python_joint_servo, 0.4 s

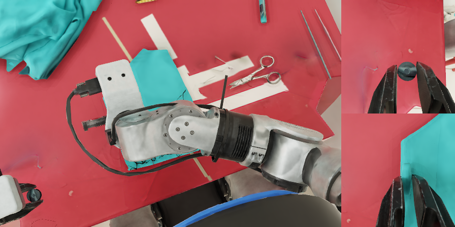R joints -36 2 47 7 90 27 -75, 242 67 38, 37 19 -91, -3 -97 -22, 9. L joints 6 65 -2 8 -14 -17 -79, 170 217 68, 2 -66 -75, -100 -4 1, 17. Camera 103 26 749, 16 -6 -99, -35 -94 0
right.servo_j([-0.624, 0.030, 0.821, 0.129, 1.573, 0.467, -1.302])
right.gripper.move(0.009)
left.servo_j([0.105, 1.129, -0.037, 0.140, -0.236, -0.296, -1.376])
left.gripper.move(0.017)

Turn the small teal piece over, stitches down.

right.servo_j([-0.642, 0.028, 0.797, 0.090, 1.607, 0.481, -1.349])
right.gripper.move(0.000)
left.gripper.move(0.003)
